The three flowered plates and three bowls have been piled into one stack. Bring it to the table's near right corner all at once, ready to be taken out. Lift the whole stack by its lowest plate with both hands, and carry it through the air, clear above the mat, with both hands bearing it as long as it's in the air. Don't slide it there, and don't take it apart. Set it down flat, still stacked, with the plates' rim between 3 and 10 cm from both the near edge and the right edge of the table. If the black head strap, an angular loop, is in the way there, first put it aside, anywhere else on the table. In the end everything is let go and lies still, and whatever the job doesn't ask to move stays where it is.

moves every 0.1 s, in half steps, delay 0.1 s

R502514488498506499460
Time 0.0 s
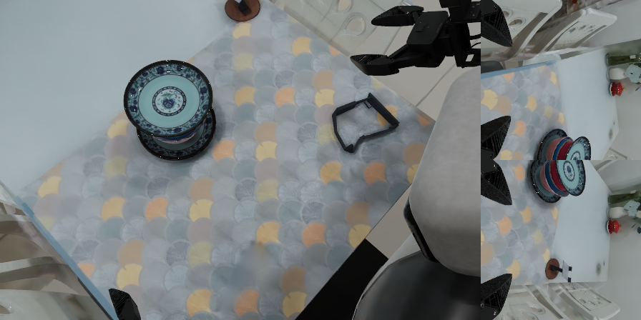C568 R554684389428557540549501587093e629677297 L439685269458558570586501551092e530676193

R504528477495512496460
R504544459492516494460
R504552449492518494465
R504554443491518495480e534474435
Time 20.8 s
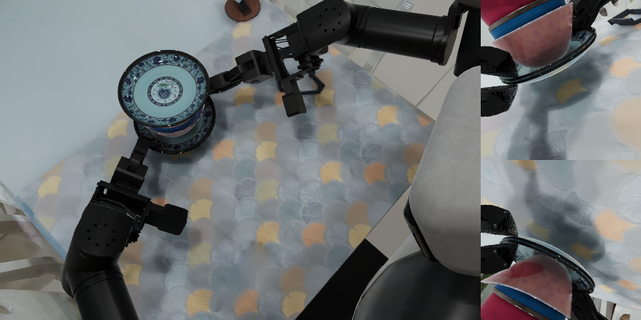C568 R476728385416553488457421456009e596653361 L449729357508553585458579455009e476661233

R495490503 L500488506
R495492503 L500488506
R495492503 L500490506
R496494502 L502492504
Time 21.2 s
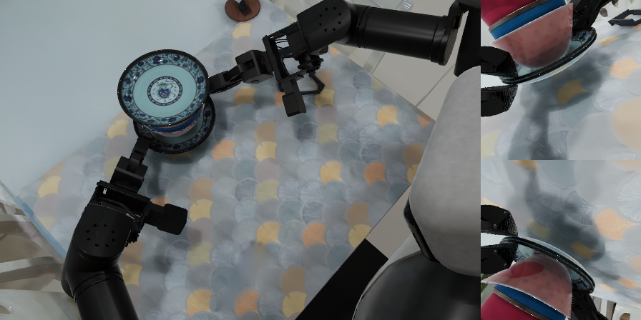C568 R476727385416552488457421456009e596653361 L449728357508552585458579455009e476661233

R497496503 L502494504
R499496502 L502496504
L503496503
L503498503
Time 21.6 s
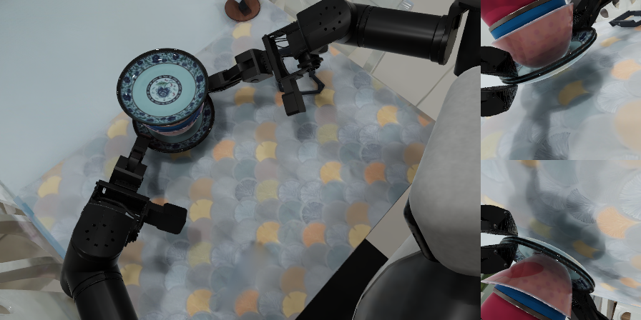C568 R475727386415552488458421456009e597653361 L449727358508552585458579455009e476661233

L503500503
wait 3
R510502498 L513500500500502500492
R522502495500502500493 L523500501
R542504494500504500493 L540502500502506501492
R554504488500506500493 L552502497502508501492
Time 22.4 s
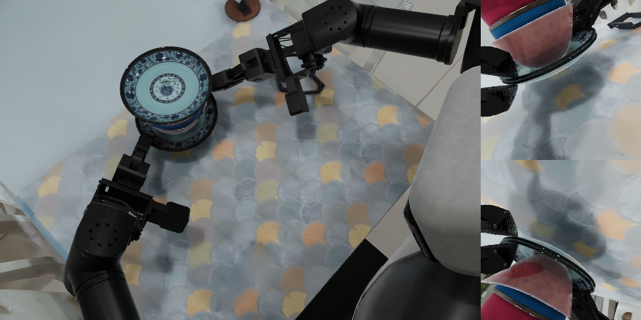C568 R478726386415551490458421456009e601653361 L451727358509551585458579456009e477662232

R568504487500506500493 L562504498502508501492
R574506487502506501493 L569504499500508503492
R560508488502504501493 L558504497500508503492
R560508485502506501493 L556504495500508503492
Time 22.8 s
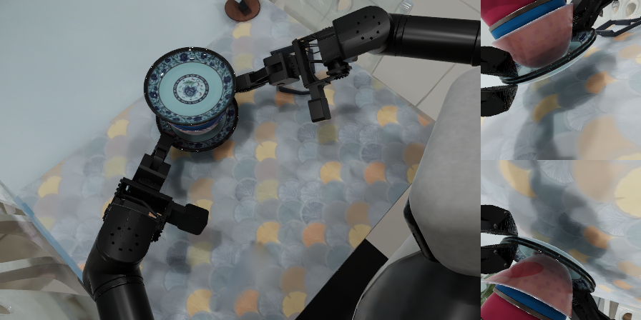C568 R491726385414550494457421457009e616653361 L463727359512550586455580460009e480665228

R567504486502506501493 L562502498503508503492
R565506485502506501493 L562504498503508503492
R568508485502506501493 L564506496502508501492
R571506484500506500493 L567504499502508501492
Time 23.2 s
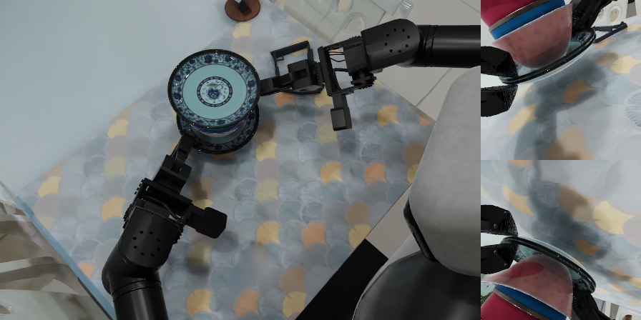C568 R502726384413549500456421458009e629651359 L473727358516549586452580464009e482667226

R565506485500504500493 L562504498502508501492
R567506486500506500493 L562504498499508502492
R573504486498506499493 L567504499499508502492
R565506485500504497493 L561504499500508500492
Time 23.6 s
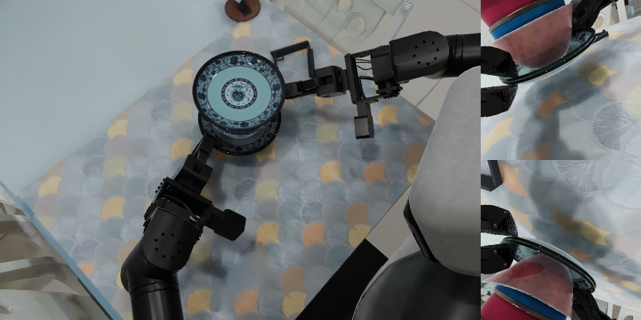C568 R515726382412548505455420460009e640645357 L485727359520548585449579467009e485669224

R565506485500506497493 L562506498500508500492
R571506484500506500493 L567504499499508502492
R567506486498504499493 L564504499499508502492
R565506485500504497493 L564504496500508500492
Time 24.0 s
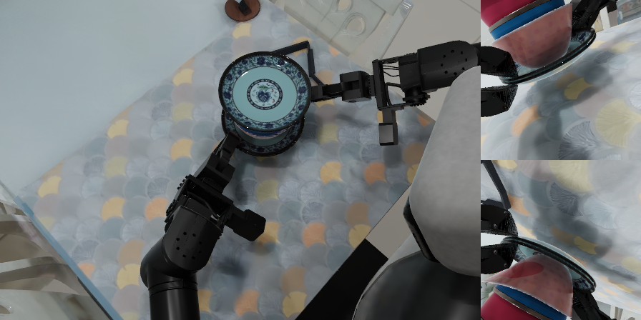C568 R528726381413548509453420463009e648638356 L497727359524548584447579470009e488671224

R571504484500506497493e532460493 L568504497500508500492
R565508485498506499493e528464495 L564504499498508499492
R568508485498506499493 L565506498497508500492
R571504484501506498493 L569502499499508502492
